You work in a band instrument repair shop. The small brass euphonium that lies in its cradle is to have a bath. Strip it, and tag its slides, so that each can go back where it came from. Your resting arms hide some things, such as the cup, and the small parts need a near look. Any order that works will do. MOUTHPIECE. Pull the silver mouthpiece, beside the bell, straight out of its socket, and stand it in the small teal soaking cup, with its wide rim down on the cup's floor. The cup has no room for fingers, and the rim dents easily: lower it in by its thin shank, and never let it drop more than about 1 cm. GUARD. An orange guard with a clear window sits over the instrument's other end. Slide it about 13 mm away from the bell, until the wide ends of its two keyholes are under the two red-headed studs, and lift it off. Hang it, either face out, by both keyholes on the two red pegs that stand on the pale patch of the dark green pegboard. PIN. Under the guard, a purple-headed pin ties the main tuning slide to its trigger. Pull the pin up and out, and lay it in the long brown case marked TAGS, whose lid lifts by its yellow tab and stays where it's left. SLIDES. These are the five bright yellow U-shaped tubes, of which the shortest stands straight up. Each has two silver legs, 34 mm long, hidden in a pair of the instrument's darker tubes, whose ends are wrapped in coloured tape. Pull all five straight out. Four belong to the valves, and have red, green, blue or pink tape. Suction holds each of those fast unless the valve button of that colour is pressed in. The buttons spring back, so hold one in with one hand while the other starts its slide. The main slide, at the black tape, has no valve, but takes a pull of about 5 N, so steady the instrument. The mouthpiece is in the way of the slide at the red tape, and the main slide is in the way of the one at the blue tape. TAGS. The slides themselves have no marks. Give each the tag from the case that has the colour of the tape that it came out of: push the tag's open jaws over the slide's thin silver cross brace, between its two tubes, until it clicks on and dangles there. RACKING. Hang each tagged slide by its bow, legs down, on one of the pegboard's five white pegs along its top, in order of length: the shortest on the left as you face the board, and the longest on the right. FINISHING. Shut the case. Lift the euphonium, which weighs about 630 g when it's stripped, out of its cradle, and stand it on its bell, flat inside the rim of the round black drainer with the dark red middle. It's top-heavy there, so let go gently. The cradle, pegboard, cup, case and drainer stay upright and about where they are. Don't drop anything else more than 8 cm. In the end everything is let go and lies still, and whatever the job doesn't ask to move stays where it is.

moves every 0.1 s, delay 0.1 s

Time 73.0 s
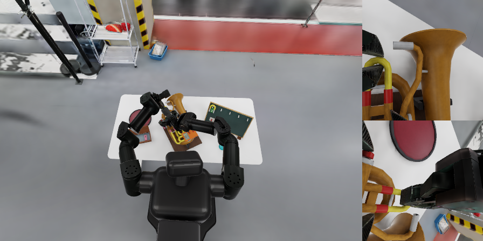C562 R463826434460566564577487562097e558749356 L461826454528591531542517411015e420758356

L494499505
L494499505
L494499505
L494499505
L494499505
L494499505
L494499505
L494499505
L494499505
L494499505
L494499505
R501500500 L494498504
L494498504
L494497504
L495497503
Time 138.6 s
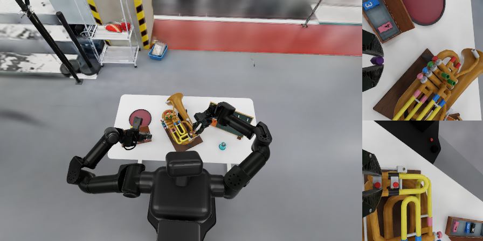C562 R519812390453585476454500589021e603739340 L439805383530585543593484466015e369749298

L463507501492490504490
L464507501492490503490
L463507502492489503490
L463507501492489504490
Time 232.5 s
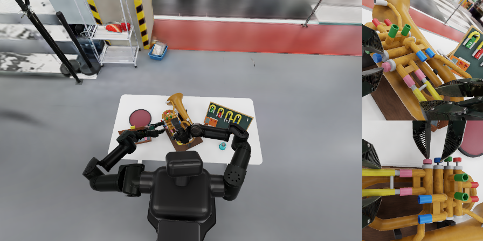C562 R487826391480590539589500546046e580754349 L465823409564557552511560421026e379768302

R500501498 L500502500
R500501498 L500502500
R500501498 L500502500
R500501498 L500502500
L500502500
L500502500
L500502500
L500502500
L500502500
L500502500
L500502500
R503501494 L500502500
R506500490 L500502500
R506500489 L500502500
R503500494 L500502500
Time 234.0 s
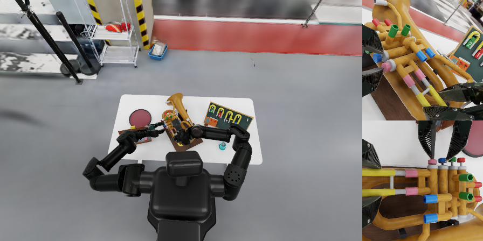C562 R488826388480590539589500546046e582755348 L465823409564557552511560421026e379768303

R502500496 L500502500
R503500495 L500502500
R503500494 L500502500
R503500494 L500502500
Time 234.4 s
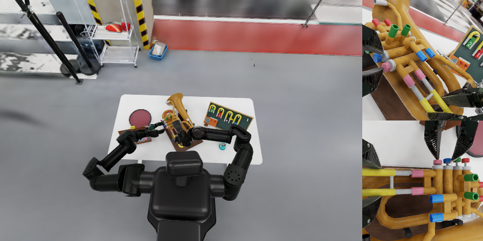C562 R490826386480590539589500546046e584755347 L465823409564557552511560421026e379768303

R504500494 L500502500
R505498500e504493501 L500502500
R503498504e502493503 L500502500
R502497507 L500502500
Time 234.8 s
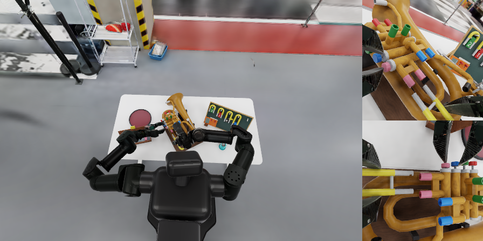C562 R490827382479590537589501546045e585755347 L465823409564557552511560421026e379768303

R501497506 L500502500
R501497507 L500502500
R501497507 L500502500
R501498505 L500502500
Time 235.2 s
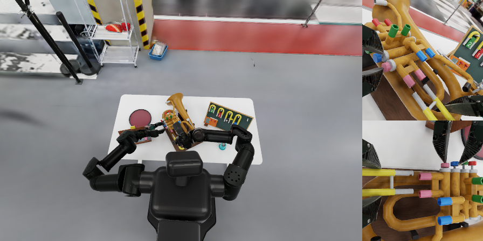C562 R490827382480590538589501546045e585754347 L465823409564557552511560421026e379768303

R501498503 L500502500
R501499502 L500502500
L500502500
L499502500
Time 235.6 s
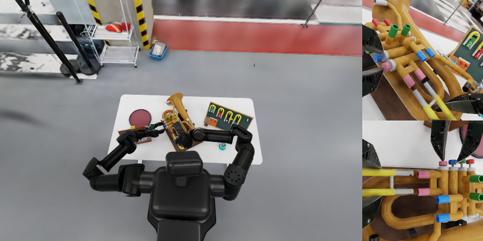C562 R491827383480590538589500546045e585754347 L465823409564557552511560421026e378767302

L499502500
L500502500
L500502500
R500486500 L488495493
R500471500 L476489487499498500500
R498464501 L470483486499498501500
R499477500 L481485493
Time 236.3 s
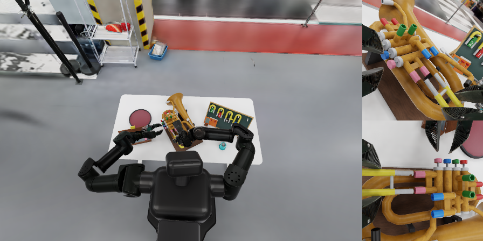C562 R491819383480590538589500545045e586751348 L459821404563558551512558419026e375762300

R499476500503497500490 L488491498498494500500
R500469500505495499490e503476506 L490495498495488498500
R499469502506496499490e502474506 L491494500496490499500
R500482503509493498490 L492495499494489499500
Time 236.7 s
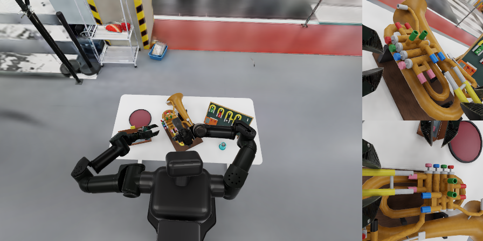C562 R490808384479588542587497549045e587745350 L453819402558561554521552417026e371754298

R501491501513489497490 L490495501492485499500
R501493500514487497490 L492495500492484499500
R500493499513487497490 L493494501493484499500e507517499
R500493501513488497490e507490498 L493493502493484498500
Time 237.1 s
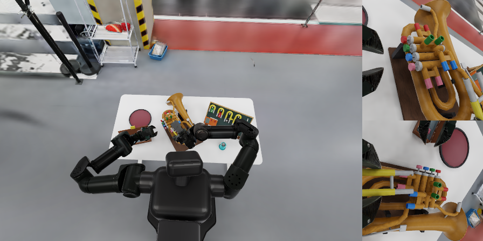C562 R490802385475580555579484559045e589740350 L448821400546569556539540417026e371755297

R500493500514488498490e508491498 L493492503493484498500
R501494500514488497490 L492492504493484498500
R501495499513488496490 L492491504494484498500
R501494500513487497490 L491491504493483499500
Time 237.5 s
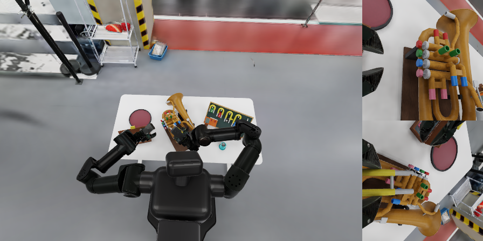C562 R490798387468568566567467567045e592738349 L445822398534577554559528424026e376765300

R501494500514487497490 L492492504493483499500
R502494500514488497490 L493490506494484498500
R501495499513488497490 L492492505493484498500
R502495500513489497490 L489493506493483498500
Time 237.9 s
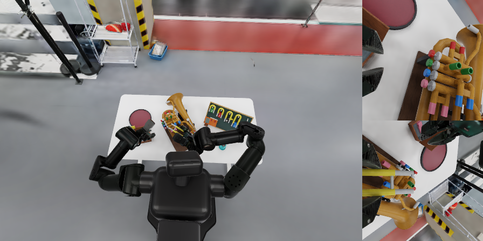C562 R490794388458554573553449568046e596737346 L442822397523584550575517436026e386775307

R502495500513489497490 L482495503491480499500e495482528
R502496499513488496490 L481495501489478499500e494480526
R502496499513488496490 L481494501488477499500e489473523
R502496500513489496490e516501486 L480496500487476499500e486469520
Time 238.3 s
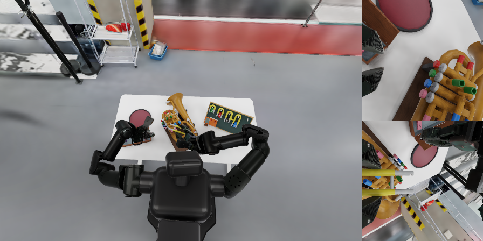C562 R489790389447540574538433564046e602736342 L440822396515588544586510451026e385771315

R503497500513489497490e516500486 L479498500487478500500e488471515
R503498499513489497490 L482500500490482500500
R504499500513489496490 L486499501491483500500
R503498501513489496490 L487499499491484500500
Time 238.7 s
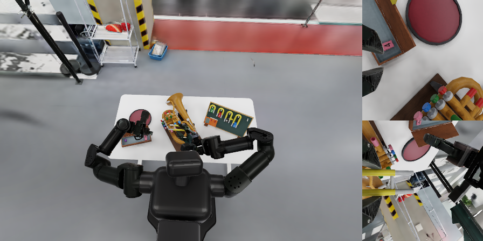C562 R489786390435526571525419553046e608735336 L434823395506595530597502477026e381762320

R504498503513489496490 L488498500491484499500e494482508
R504498503513489497490 L488498500491483499500e494481508
R505498504513490497490 L485497501491483501500
R504498504513490496490 L488498499491484500500
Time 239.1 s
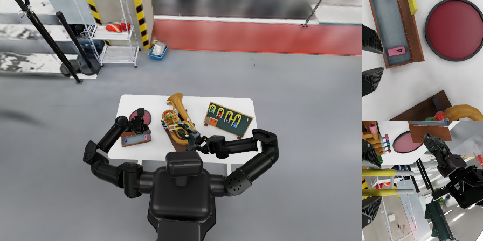C562 R489783390424515563513408538046e611731333 L429823393501599516600499501026e380757323

R503496504513489496490 L490498500492484499500
R504500504507494497490e504501495 L489511505492485499500e502492510
R504504504e503504496 L490521510493487499500e505494514
R501502500 L490514508496492501500
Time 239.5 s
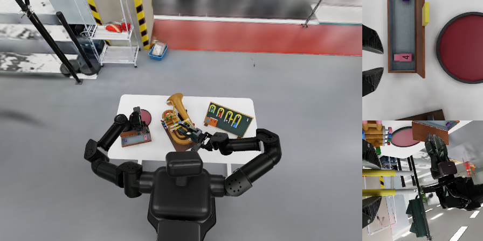C562 R490781391418510556505403525046e613729331 L426827393501600503597499523026e381756326

L496511509
L498513511
L498513509e503494510
L498509508e501490509
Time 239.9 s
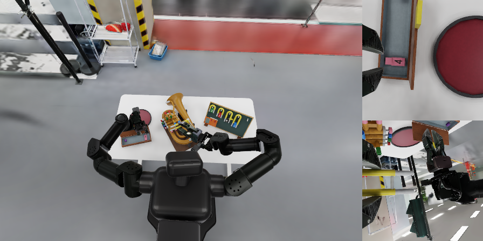C562 R490781391418510556506404526046e613729331 L424835396501600500596499528026e383757329

L494505508
L496504507
L499504506
L499503506
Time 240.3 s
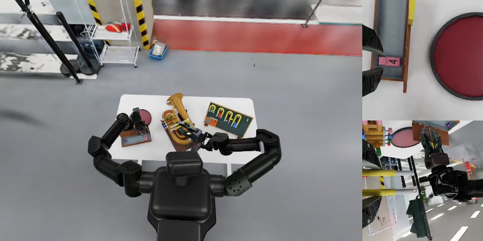C562 R490781391418510556505404526046e613730331 L423838397500600500596500528026e384755331

L499503506e501494506
L499503506e501493507
L496500505
L497497505
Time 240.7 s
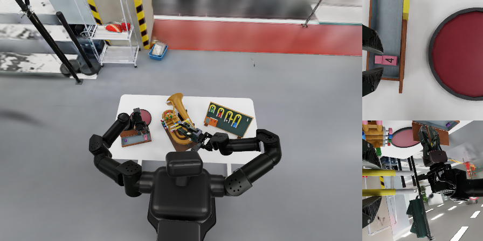C562 R490781391418510556505404526046e613730330 L424841398500600500596500528026e385754333

L499497504
L499496504
L500497503
L500497503
L500497503
L500498502
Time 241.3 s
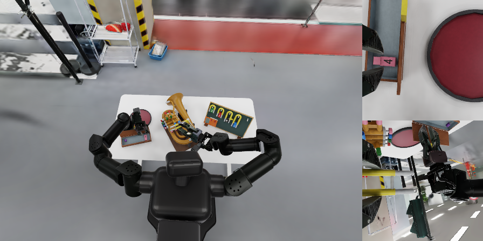C562 R490781391418510556505404526046e613730330 L423841399500600500596500528026e385754333

hold
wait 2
L500507500500501500500
L500514500499502500500
L500517498499503500500
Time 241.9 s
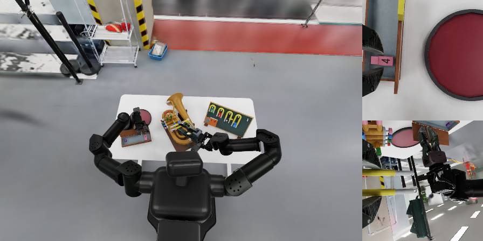C562 R490781391418510556505404526046e613730330 L423842400500600501596500527026e386754333

L500515498499503500500
L500512498
L501507499
L500506498499501500500
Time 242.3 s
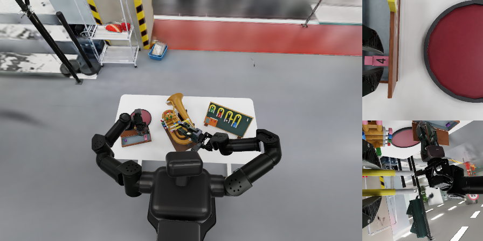C562 R490781391418510556505404526046e613730330 L423847400500600500597500525026e388756335

L500508498499502500500
L501508498
L501508499500502500500
L500508499
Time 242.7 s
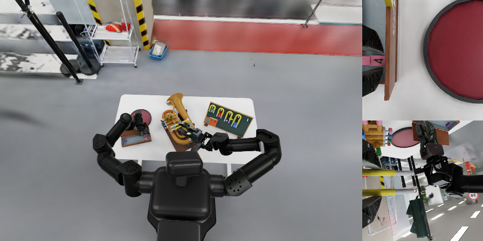C562 R490781391418510556505404526046e613730330 L423849400500600500597500523026e389757336

L500505497499501500482
L500502497499501500482
L500501498499500500487
L500501498500500500489
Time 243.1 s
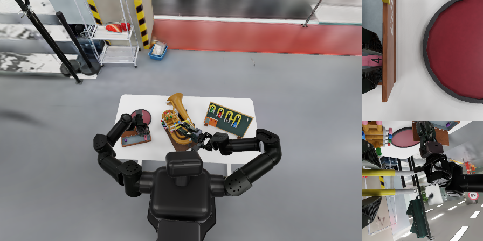C562 R490781391418510556505404526046e613730330 L423851400499600500598501522019e389757336

L500501499500500500489
L500501499500500499489
hold
hold
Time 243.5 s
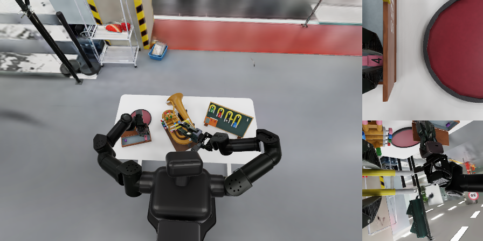C562 R490781391418510556505404526046e613730330 L423851400500600500598500522019e389757336

hold
hold
L500486499
L500471499
L500454498
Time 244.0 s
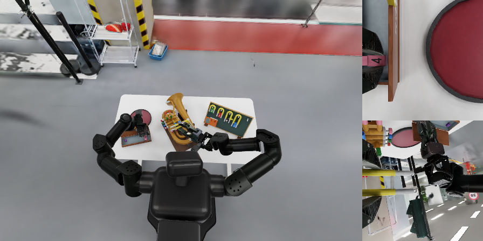C562 R490781391418510556505404526046e613730330 L423848399500600499598500522019e388756335

L500445495
L504443494502500497490
L509443495502499494490
L515457502504497489490
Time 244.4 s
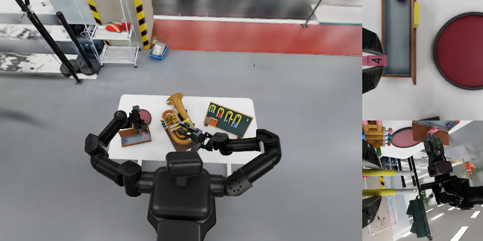C562 R490781391418510556505404526046e613730330 L424827395503600499597497522019e381749331

L521471508506495484490e488484489
L523479508505495483490e490488489
L521481508505495484490
L523482508505495483490
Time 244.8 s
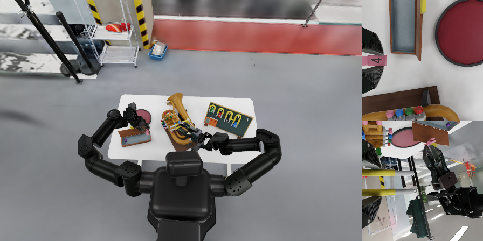C562 R490781391418510556505404526046e613730330 L434815397526596506593474527019e377744326

L522484507505495482490
L523484508505495482490
L522484507504495483490
L523483507504496483490
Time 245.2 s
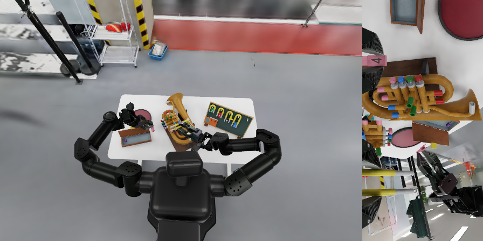C562 R490781391418510556505404526046e613730330 L444808401550586515580448531019e374743322

L522483507504495483490
L522483507504495483490
L522484507505495483490
L522484507505495483490
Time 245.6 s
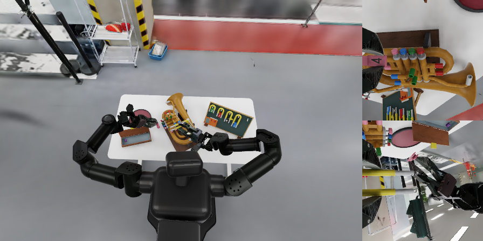C562 R490781391418510556505404526046e613730330 L454801404569569524561428532019e373743319

L522485506504496483490
L523485507504496483490e501511495
L523485507504495483490
L524484506504495482490
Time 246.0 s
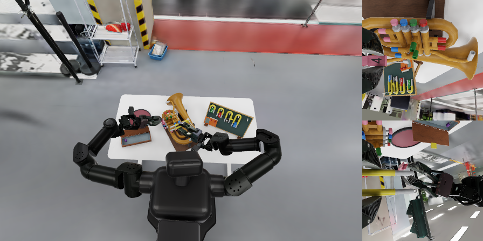C562 R490781391418510556505404526046e613730330 L464794407582547533538413531019e372746316

L524485506504496482490
L527483500504496483490
L529482494504496484490
L524487485502498491490
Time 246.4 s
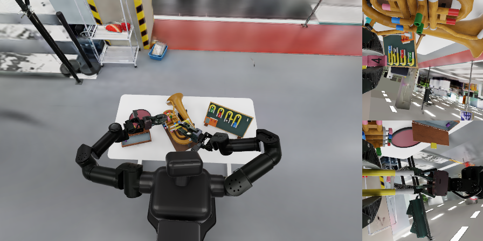C562 R490781391418510556505404526046e613730330 L474787408589522541512404527019e373749315

L515494482
L509494484
L507495488e498499493
L506496491e499501494
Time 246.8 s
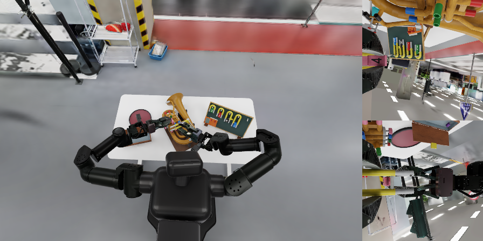C562 R490781391418510556505404526046e613730330 L480784402589518542507404527019e372748312

L505497493501500499490
L504497493
L503497494
L503497494
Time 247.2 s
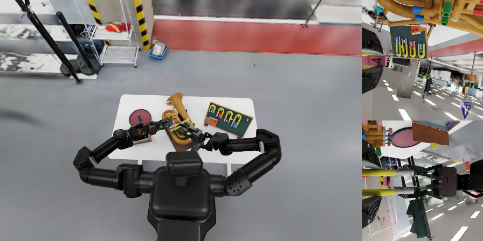C562 R490781391418510556505404526046e613730330 L482783398589517542506404526019e371748310

L504497495
L503497497
L501498499
hold
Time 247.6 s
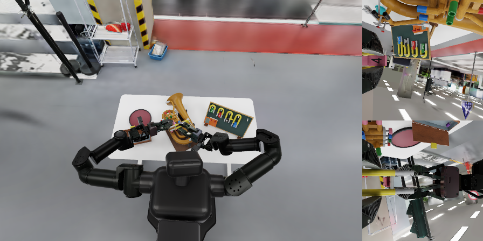C562 R490781391418510556505404526046e613730330 L483783397589517542506404526019e371747309

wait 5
L499498498
L498497496
L501498493
L504498492
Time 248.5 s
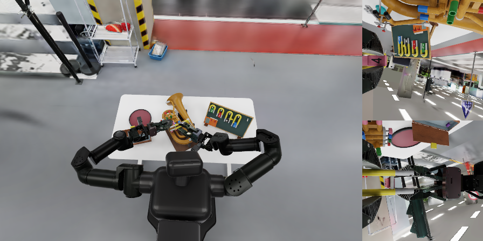C562 R490781391418510556505404526046e613730330 L482782396589517542506404526019e370746309

L504499493
L503499494
L505499492
L506498491
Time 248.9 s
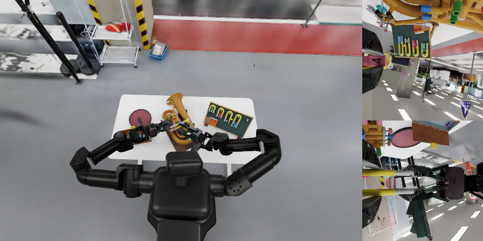C562 R490781391418510556505404526046e613730330 L483781394589517543506404526019e369744308

L504500494
L503500496
L503500496
L502500498
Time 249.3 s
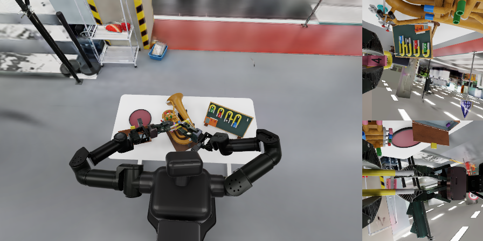C562 R490782391418510556505404526046e613730330 L484781393589517543506404526019e369744307

L501501499
hold
hold
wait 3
L501500499499500500514
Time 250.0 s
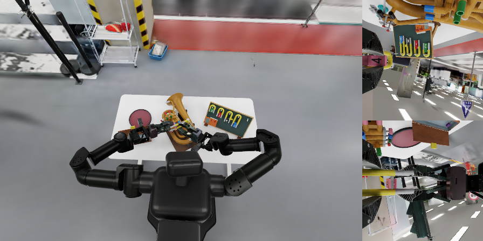C562 R490782391418510556505404526046e613730330 L484781393589517542506404526019e369744307

L501500499499500500514
L501500499500500499512
L499500501500500500505
hold
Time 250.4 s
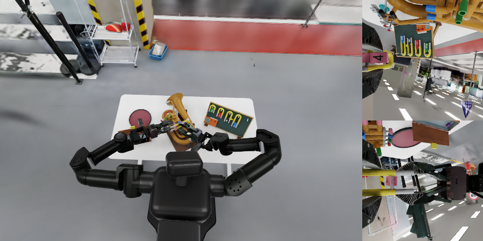C562 R490782391418510556505404526046e613730330 L484781392589517542506404526031e369744307

hold
hold
hold
L486500506
L473501512
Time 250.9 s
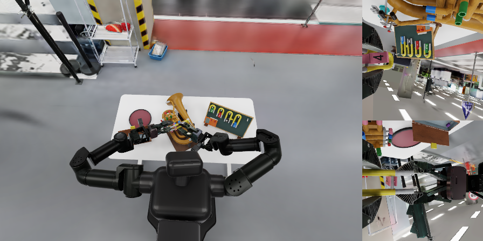C562 R490782391418510556505404526046e613730330 L483781392589517541506404527032e369744307

L465507513501500508500
L464512509500501515500
L478506505500501510500
R515502500500501494490 L482504504501501509495
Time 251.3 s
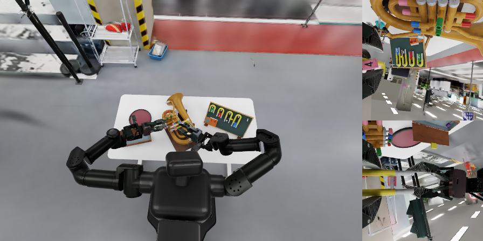C562 R490782391418510556505404526046e614729330 L471784396587527540517405526032e368739306

R530505500500502488490 L479509502500502513495
R530503502501503489490 L478507505501501512500
R530503502501503489490 L479506504501501512495
R534504501500502487490 L476509503500502514500
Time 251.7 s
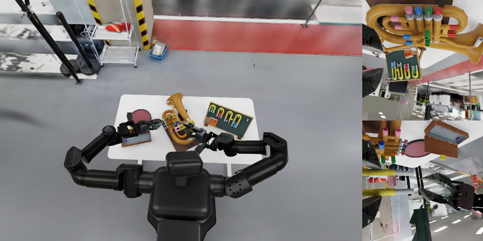C562 R499784391421523557492404526046e619726322 L463788398583541539533409525028e367736306

R530502502500502489490 L479506504500501511500
R530502502501503489490e515506467 L478506505500501511495
R533504500500502487490e515510462 L475509503500502514500
R529501501500503491490 L479506505501501512500
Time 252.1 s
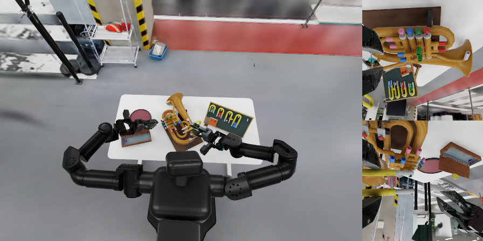C562 R512787390428538559474408527046e625726309 L454792399575556537550417524023e367734306

R529500503501503490490 L480506503501501511500
R533504500500502487490 L476509503500502513500
R529501502501502490490 L478507504500502512500
R529501502501503490490 L480505505501502511493
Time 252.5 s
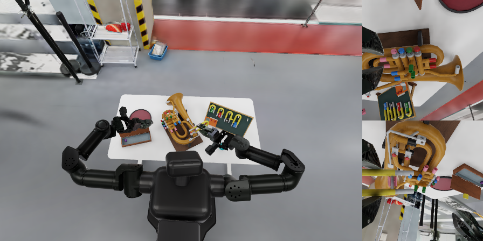C562 R525788390438549560459413529046e628729296 L445795400564568535565427522022e367734306

R534504501500503487490 L477508504500502513493
R528501501501502490490 L480506504500501511495
R529500502501502490490 L481506504501501511495
R535503502500503487490 L477509503500502514500
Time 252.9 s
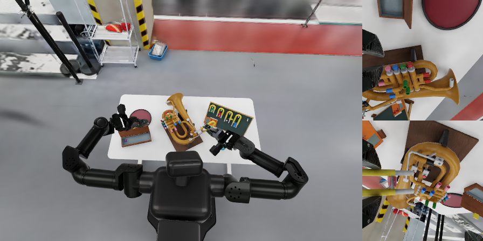C562 R537790389448560562446422530046e629733287 L436799402552578535577440521015e368735308

R530501504501503489490 L481506503500502511500
R529501503501502489490 L481505505501502511500
R534504501500502487490 L476508504500502514500
R529502503501503489490 L482506503500501511500
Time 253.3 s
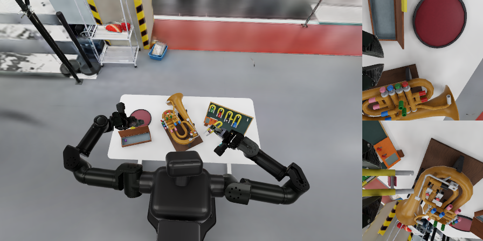C562 R550792389462568562433433532045e628736281 L426802403537587534588455518013e368736310

R529502502501502489490e500497493 L481507504500501511495
R533503500500502487490e500496492 L476509503500502513495e504511507
R530504501500503489490 L482507503500502510500e504510506
R529504501500502489490 L481508503500501511500
